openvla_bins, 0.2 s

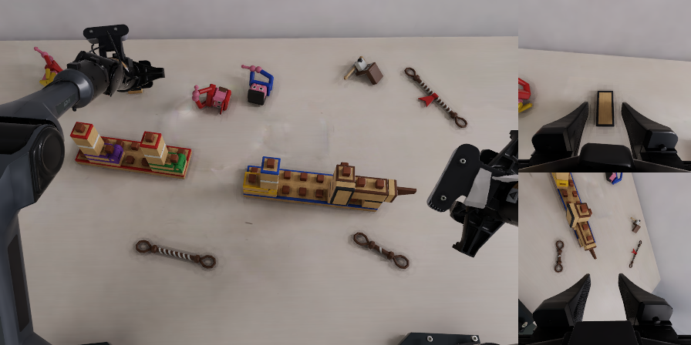R 286 17 560, -6 -12 99, 41 -91 -8, 47. L -280 -214 867, -6 -22 97, 100 -7 5, 56. Camera 698, 0 -47 -88

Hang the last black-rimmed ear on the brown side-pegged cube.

128 128 128 128 128 128 120 128 128 131 128 128 128 147
